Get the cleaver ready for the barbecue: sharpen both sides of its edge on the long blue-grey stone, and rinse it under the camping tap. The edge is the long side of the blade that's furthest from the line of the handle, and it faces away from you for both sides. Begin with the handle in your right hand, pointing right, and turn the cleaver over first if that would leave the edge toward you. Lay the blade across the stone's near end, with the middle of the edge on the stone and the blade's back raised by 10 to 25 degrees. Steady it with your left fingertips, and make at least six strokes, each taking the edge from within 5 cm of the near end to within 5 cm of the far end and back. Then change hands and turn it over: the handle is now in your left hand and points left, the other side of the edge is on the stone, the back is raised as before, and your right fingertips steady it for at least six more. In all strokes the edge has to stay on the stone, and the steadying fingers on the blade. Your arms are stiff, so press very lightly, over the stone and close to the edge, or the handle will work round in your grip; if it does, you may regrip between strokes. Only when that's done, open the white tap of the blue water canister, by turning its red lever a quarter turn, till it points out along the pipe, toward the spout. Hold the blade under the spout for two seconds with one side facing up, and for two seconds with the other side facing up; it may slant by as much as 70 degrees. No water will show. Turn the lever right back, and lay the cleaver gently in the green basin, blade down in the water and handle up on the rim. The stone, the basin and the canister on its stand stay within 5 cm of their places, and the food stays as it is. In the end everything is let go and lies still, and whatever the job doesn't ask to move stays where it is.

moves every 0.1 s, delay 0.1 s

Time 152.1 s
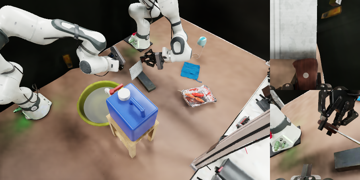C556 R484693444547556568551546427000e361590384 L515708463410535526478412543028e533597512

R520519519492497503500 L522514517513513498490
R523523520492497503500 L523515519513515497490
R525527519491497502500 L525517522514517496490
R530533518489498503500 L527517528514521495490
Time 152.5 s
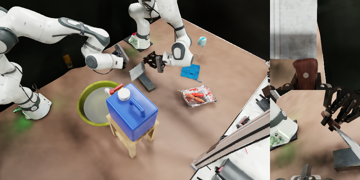C556 R488697449544562565551542425001e367593387 L522715468417537542479410538028e533602505

R533537518488498502500 L527518529513523494490
R536541516489498502500 L522517529510522493490
R539543514490498501500 L518515529507520492490
R541543512492499501500 L512513527501517491490
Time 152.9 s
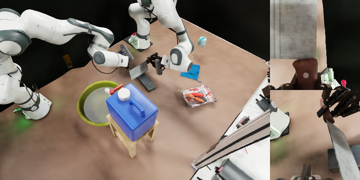C556 R493706453540569560551537422001e375599390 L530721475432540562477409534028e532607499

R542543512493499500500 L508513525496514490490
R542541515494499500500 L501512525490509490490
R542540518495499499500 L495509526486505490490
R541538521496499499500 L491506527483502490490
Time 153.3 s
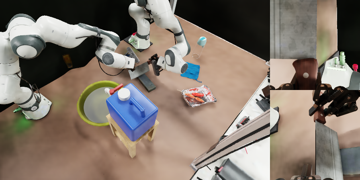C556 R502716455539573556551534421001e384607394 L534728478448550569471414541028e528605500

R540537522497499498500 L489504528481500490490
R537535521497499498500 L487503529480499489490
R534533519497499498500 L486504529480498489490
R529531517497499498500 L485505528480498489490
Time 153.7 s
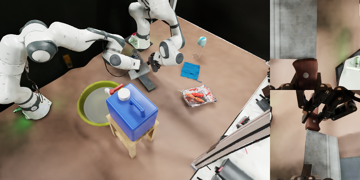C556 R510725460539573556551534421001e392617398 L534733481457569558463428559028e526596512

R524528515497499498500 L484506527480498489490
R518521511497499498500 L486502525486498493490
R515519510497499498500 L486503524487497493490
R512517508497499498500 L488505521488497494490
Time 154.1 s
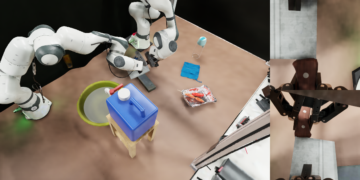C556 R515731463539573556551533420001e396624401 L532736484466584543456445571028e527588528

R511516508497499498500 L489506518488497494490
R509516507497499499500 L489506517490498495490
R509515507497499499500 L489505516491498495490
R508515507497498499500 L489505515491498495490
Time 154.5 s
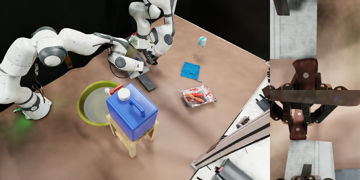C556 R516734465539573556550533420001e397627402 L532739486473591532452458577028e528586537

R508515507497498498500 L489506514491498496490
R508514506497498498500 L489505514493498497490
R507512505497498498500 L489503514496498498490
R506510505497498498500 L490500513
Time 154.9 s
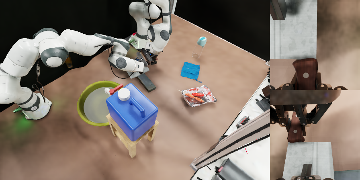C556 R517736466539573556550534420001e398629402 L531741486477595523450468580028e529584542

R505508504497498498500 L491499512
R505507504497498498500 L492499510
R505507504497498498500 L492499510
R504506503498499499500 L493499509
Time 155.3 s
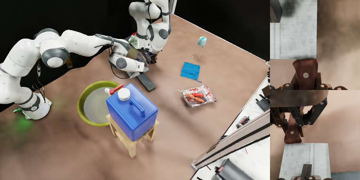C556 R517737466539573555551533420001e399630403 L530741487478595522449470581028e530584544

R503506502 L495499507
R502503500 L497499504
hold
hold
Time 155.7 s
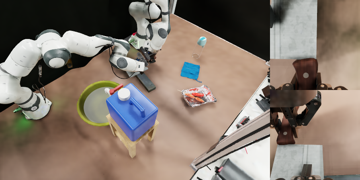C556 R518739467539574555552531420001e399632404 L529741490477595522448469580028e530584546

R500498499 L502500498
L502501498
R498499500 L502501498
R498500500 L502501498
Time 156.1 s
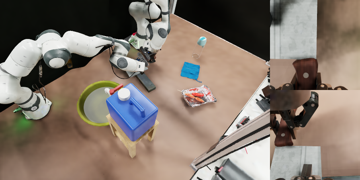C556 R519739467540574554551531420001e399632404 L528741490477595522448469580028e530584547

R498500500 L502501498
R498500500 L502501498
R498500500 L501501498
R498499500 L501501499
R498500500
R498500500
R498500500
R498501501
R498502502
R498503502
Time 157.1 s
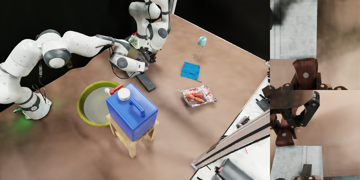C556 R519739467540574554551531420001e399632404 L529741489477595522448469580028e530584546

R498505503 L500501500
R498505502
R499504501
R499504501
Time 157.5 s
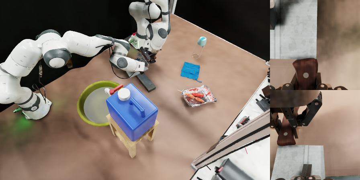C556 R518739467539574554552531420001e399632404 L529741489478595522448469580028e530584546

R500503501
R500502500
R500502501
hold
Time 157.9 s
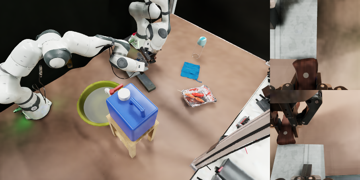C556 R518739467539574554552531420001e399632404 L529741489478595522448469580028e530584546

hold
hold
hold
hold
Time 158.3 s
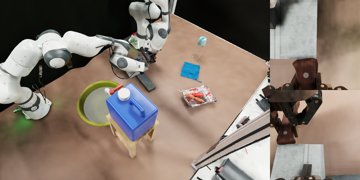C556 R518740467539574554552531420001e399633404 L529741489477595522448469580028e530584545

R501502500 L500501500
R502503500 L501500498
R504504497 L504500494
R506505494 L506500491
R509505489 L510500485
R512505484 L512499480
R514505479 L515498475
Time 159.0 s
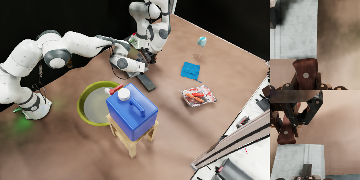C556 R519740466540574554551531420001e400633403 L530742488477595522449469580028e530584543

R516504477 L517498472
R516504476 L518497471
R516504476 L518497471
R516505476499497499500 L517497472
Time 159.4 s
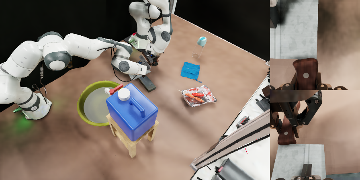C556 R523740460540574554549532419001e401634401 L534742481478595522449470580028e528585537

R516505476499497499500 L517497472
R517505476499497499500 L517497473
R517505476499497499500 L518497473
R517505476499497499500 L518497473
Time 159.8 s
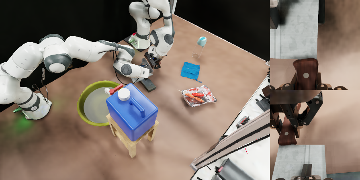C556 R527740453541574554549532419001e403635398 L538742474478595522449470581028e527587531

R517505476499497499500 L519497474
R517505476499497500500 L519496474
R517505476499497500500 L520496474
R517505477499497500500 L520496475
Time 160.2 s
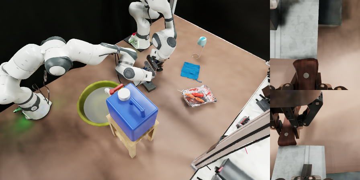C556 R531740446541574554550532419001e404637395 L542742467479595522449470581028e526589525

R517505477 L520497475
R514505481 L517496480
R512505485 L514496484
R508505491 L509496492
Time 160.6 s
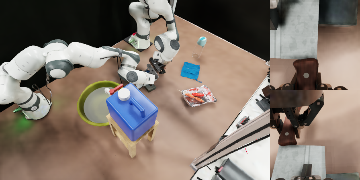C556 R535740440540574554551531420001e406639393 L546742461479595522449470581028e525591520

R505504496 L505495497
R501504500 L502495502
R499504502 L500494505
R497504505 L498494509
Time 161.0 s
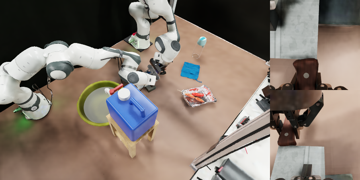C556 R536740438540574554551531420001e406640393 L547742459479595523450470581028e525592519

R496504509 L496494512
R493503513 L493494517
R491502517 L490494521
R489502520 L487493524
R487501521 L485492526
R485501521 L483491527
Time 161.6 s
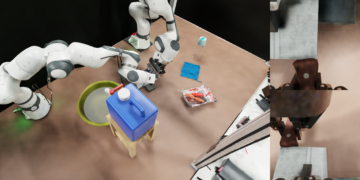C556 R535740443540574555552531420001e406640394 L546743463478595524450468580028e525591520

R483501520 L483491528
R481501518 L483490528
R479501517 L482490528
R478501517 L482490527
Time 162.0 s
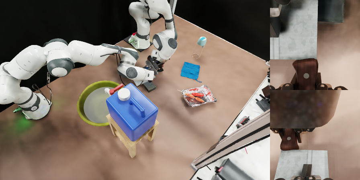C556 R533740449540574555553531421001e405640397 L542743469478595524449468580028e526590524

R477501516 L482490527
R477501516 L482489526
R477500516 L482489526
R500500500500500500500 L500500500500500500490
